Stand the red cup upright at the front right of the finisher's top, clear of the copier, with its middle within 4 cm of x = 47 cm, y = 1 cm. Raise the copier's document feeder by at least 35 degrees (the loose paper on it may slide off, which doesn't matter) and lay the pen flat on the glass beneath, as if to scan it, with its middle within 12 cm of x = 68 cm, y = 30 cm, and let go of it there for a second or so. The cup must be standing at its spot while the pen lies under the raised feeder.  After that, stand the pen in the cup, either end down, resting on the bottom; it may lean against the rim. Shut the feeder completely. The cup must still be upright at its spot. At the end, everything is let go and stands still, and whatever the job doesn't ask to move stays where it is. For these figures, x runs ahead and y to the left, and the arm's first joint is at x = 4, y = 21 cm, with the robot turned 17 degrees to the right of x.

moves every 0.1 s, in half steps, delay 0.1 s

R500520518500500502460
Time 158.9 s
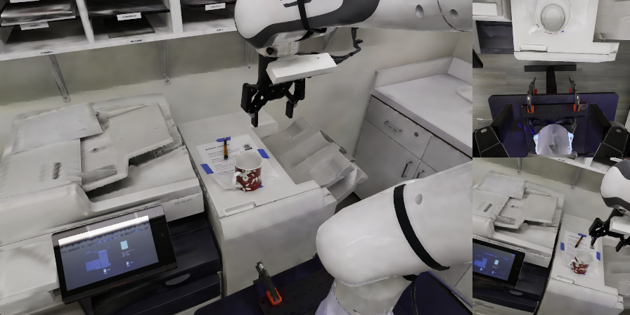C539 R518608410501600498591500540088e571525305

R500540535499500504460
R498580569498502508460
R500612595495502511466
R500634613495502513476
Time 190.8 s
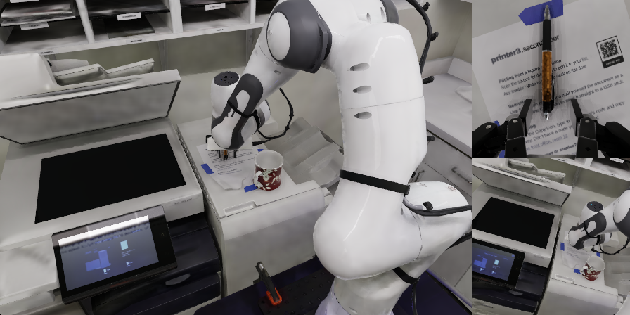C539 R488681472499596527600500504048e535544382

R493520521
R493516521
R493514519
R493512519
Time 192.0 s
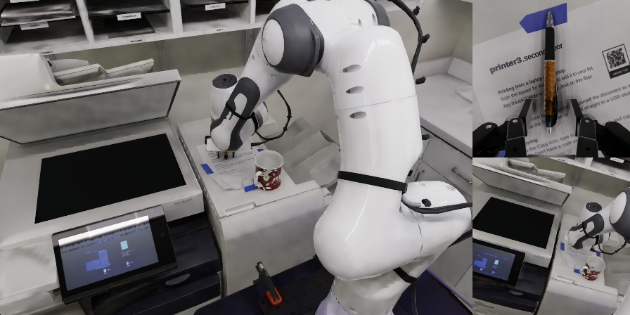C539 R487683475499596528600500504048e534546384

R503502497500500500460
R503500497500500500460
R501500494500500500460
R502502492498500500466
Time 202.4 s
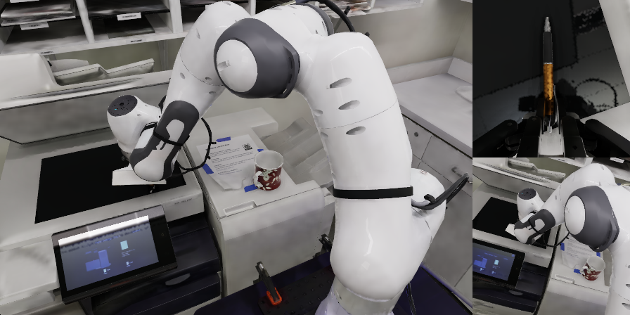C539 R431678433499596527600500504015e512546367

R500514502500500500486
R500514502500500500486
R500514502500500500486
R500514502
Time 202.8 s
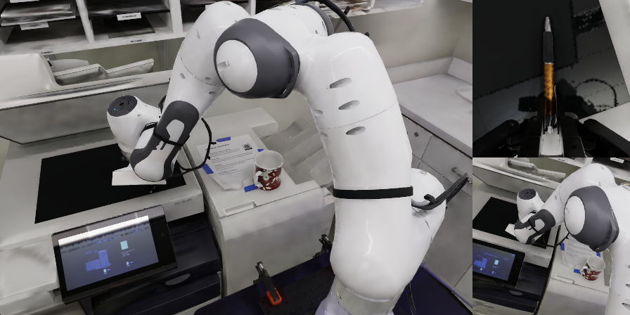C539 R431678433499596528600500504015e512546367

R500514502
R500514502
R500514502
R500514502
R500514502
R500514502
R528470494498484500490
R557426487498468500490
R599388480484462498490
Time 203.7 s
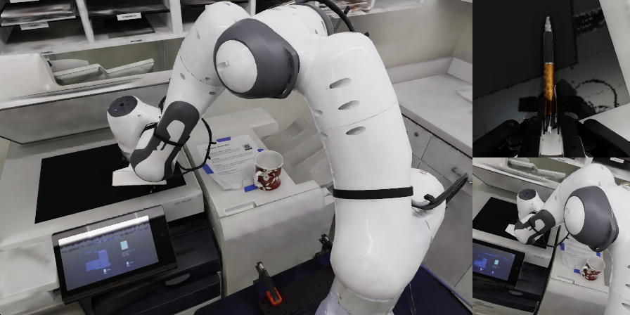C539 R432677433498596528600499509015e516543367

R632354474472464495490
R659344470455474491490
R675348463444484487490
R677360458435490487490
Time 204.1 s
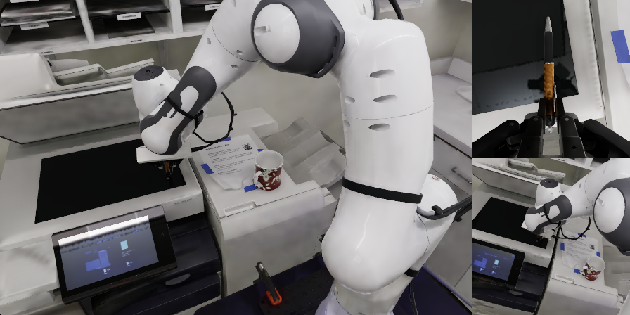C539 R448662433499599513598499519015e527535364

R669372454431494488490
R659378455429496489490
R647380461426496491490
R642388474426496493490
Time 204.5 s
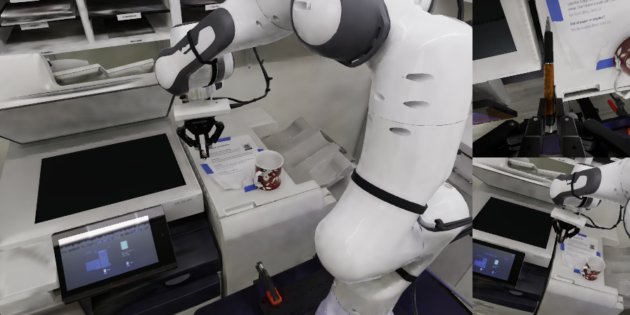C539 R477645429509597480598494518015e539528359

R641396484425496495490
R642418501425496497490
R642442515422494498490
R629470528428492501490
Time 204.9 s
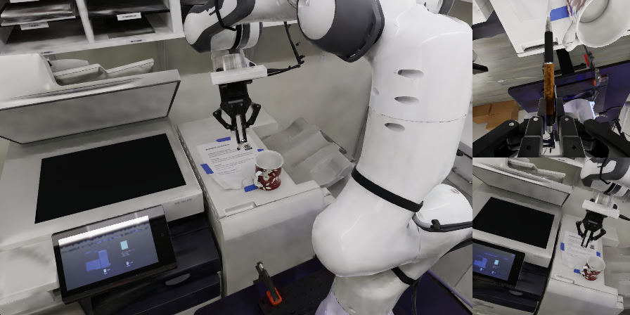C539 R504631426517583447598492519015e543530364

R616488540436490503490
R587496541450488505490
R559494537462488505490
R525486526476490507490
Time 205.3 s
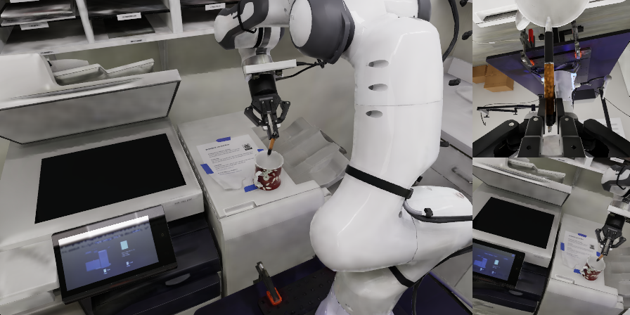C539 R524631429520563425597495522015e544539379

R504478517486492509490
R493474511491494510490
R492472506495494511490
R493472504496494509490
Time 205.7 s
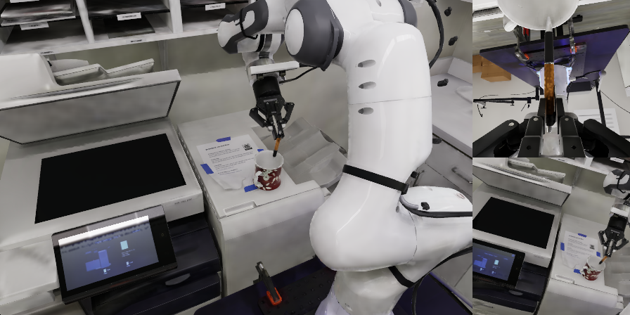C539 R527632432522558421597495523015e544544385

R493476503496494509490
R493480503496496509490
R494490501499496506490
R494496499
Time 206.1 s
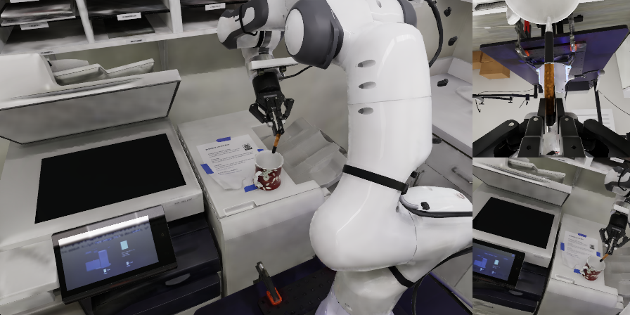C539 R526629432522557421597498526015e544545385

R497502497
hold
hold
hold
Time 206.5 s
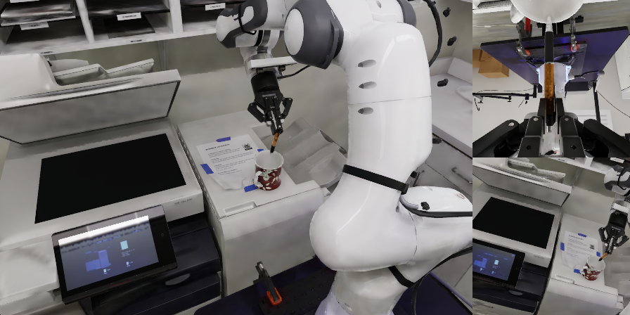C539 R525629432522557421596500527015e544545385

hold
hold
hold
hold
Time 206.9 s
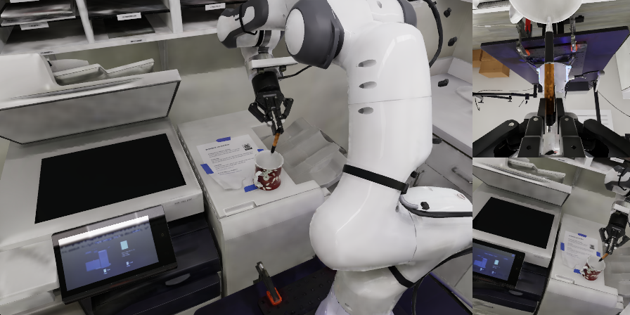C539 R526629432522557421596500526015e544545386

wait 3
R500530498
R500560500
R500586502
R500574502
R500572502
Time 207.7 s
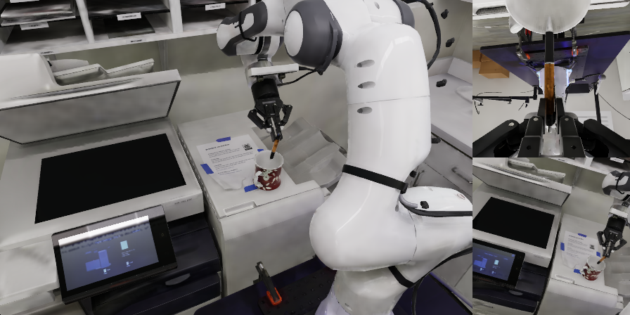C539 R526637432522557421596500526015e543546387

R501562504
R501558506
R501550506
R503544507
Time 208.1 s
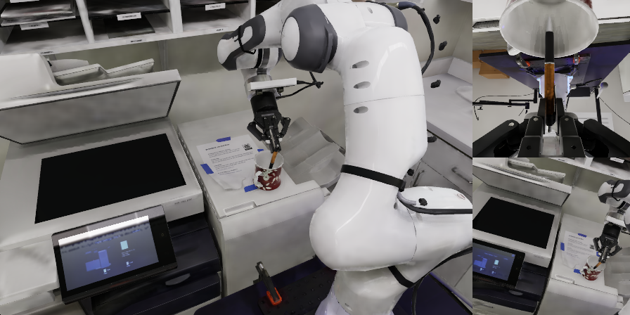C539 R525646431521556420597501526015e543549390

R503538507
R503532507
R504528507
R504524507
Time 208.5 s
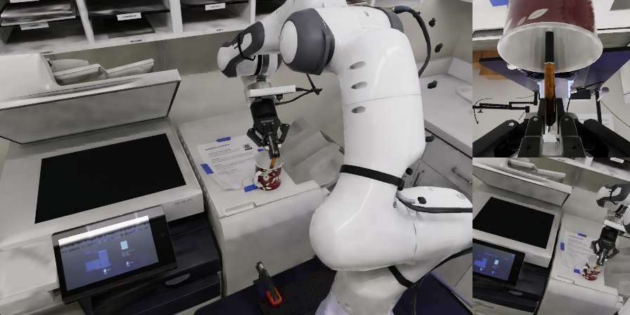C539 R525650431521556420597501526015e543551391

R504524507
R504524507
R504522507
R504516507
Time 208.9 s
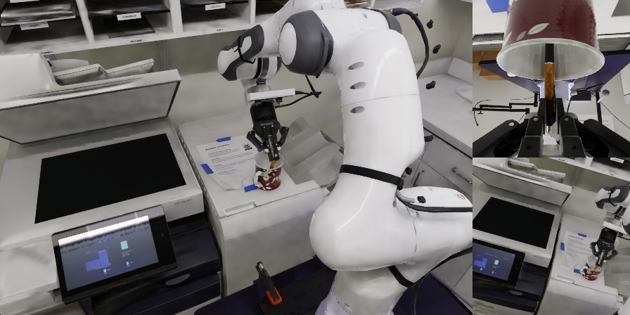C539 R525653431521556420597501526015e543552392

R507512506
R507508506
R507508506
R507508506
R507506506
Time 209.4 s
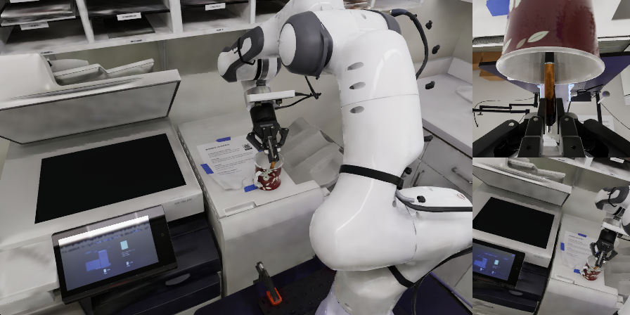C539 R525653432521557420597501526015e543552392

R505504503
hold
hold
hold
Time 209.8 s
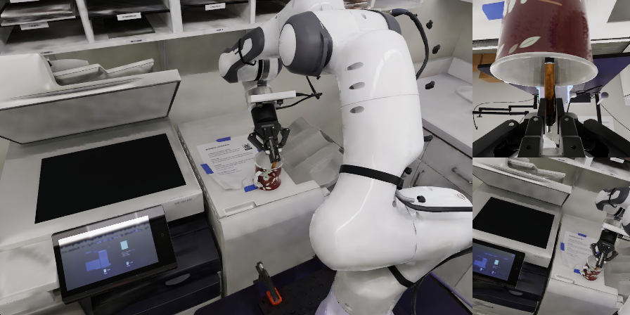C539 R526654432521557421597500526015e542552392

R498498500500500500526
R498498500500500500526
R500498500500500500526
R500498500500500500516
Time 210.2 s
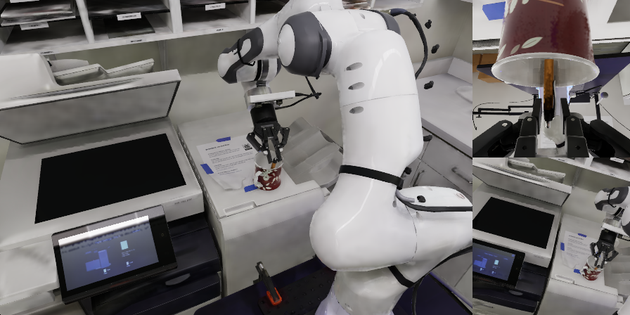C539 R526654432522557421596500526030e542552392

R500498500500500500506
hold
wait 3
R491456520
R484414541501500502500
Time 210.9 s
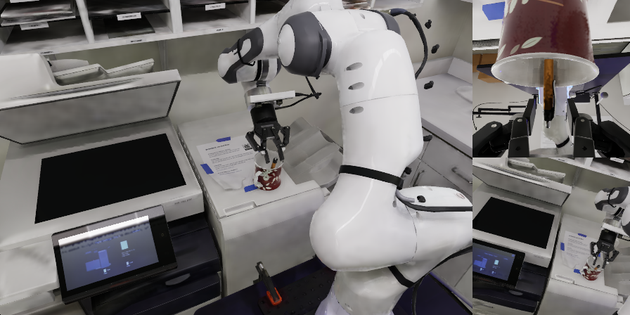C539 R526654432522558421596500526041e542552392

R452376554519500507500
R424358560536498513500
R396358547551496518500
R377366533560496523500
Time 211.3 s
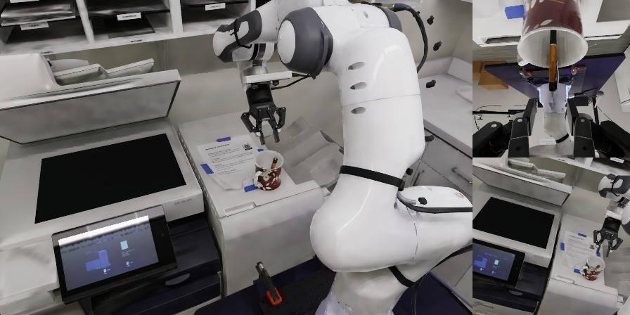C539 R520640441521566428596500528041e541548388

R371380523564498523500
R376392512564498525500
R381400507564500525500
R385404508564500525500
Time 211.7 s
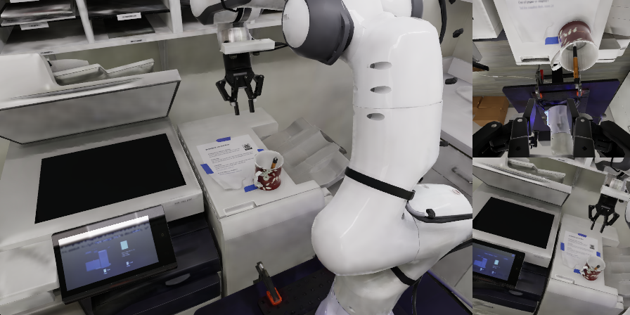C539 R500621448515589456594501533041e541536374

R386406506564500525500
R388406506564498525500
R383406509564498523500
R382406513564498523500
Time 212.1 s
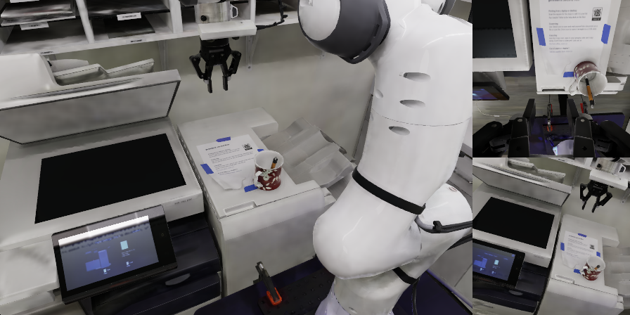C539 R481605453502599490593502536041e542527358

R368422520557500518500
R354440527548500515500
R337472535529502509500
R327496545515502506500
